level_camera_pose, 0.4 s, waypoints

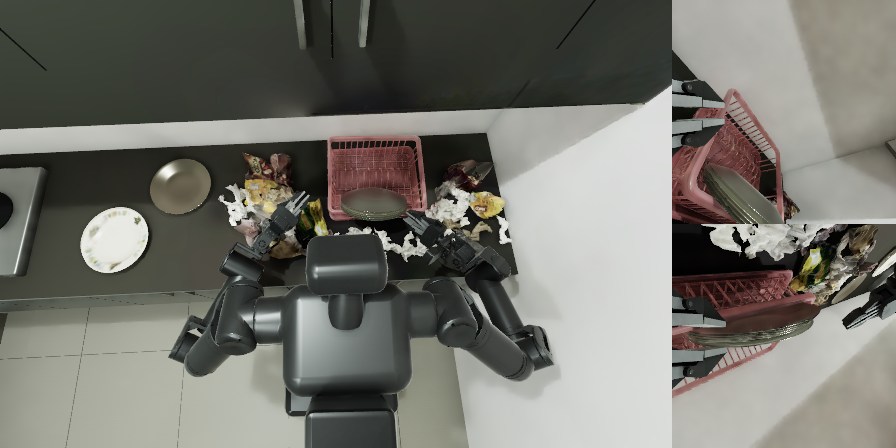R 248 1081 369, -70 18 69, 30 -81 51, 22. L -111 1029 420, 60 9 80, 73 35 -59, 12. Camera 1238, 0 95 30, 100 0 0
R562770342430518569530419551022 L472757355560509580573535441012

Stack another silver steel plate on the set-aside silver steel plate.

R562770342430518569529419551022 L494764348570512571545569444012
